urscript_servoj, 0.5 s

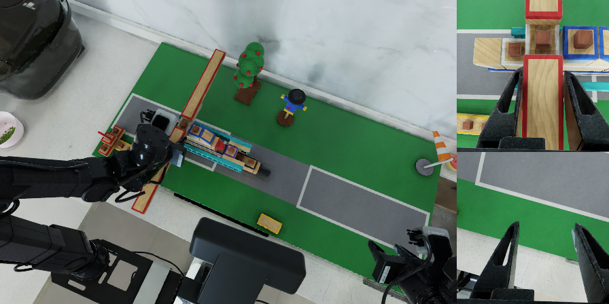R joints 3 58 -42 23 5 -7, 251 -304 203, 51 11 -85, 21 -98 0, 49. L joints -35 80 -34 -18 32 -12, 333 217 165, 74 -1 -67, -5 -100 -4, 31. Camera 179 19 740, 27 10 -96, 35 -94 0
servoj([0.0527, 1.0094, -0.7367, 0.4032, 0.0818, -0.1230]) # right
rq_move(132) # right
servoj([-0.6144, 1.3964, -0.6021, -0.3083, 0.5621, -0.2148]) # left
rq_move(176) # left

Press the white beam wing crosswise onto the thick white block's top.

rq_move(131) # right
servoj([-0.6081, 1.4129, -0.5861, -0.3347, 0.5546, -0.2045]) # left
rq_move(255) # left
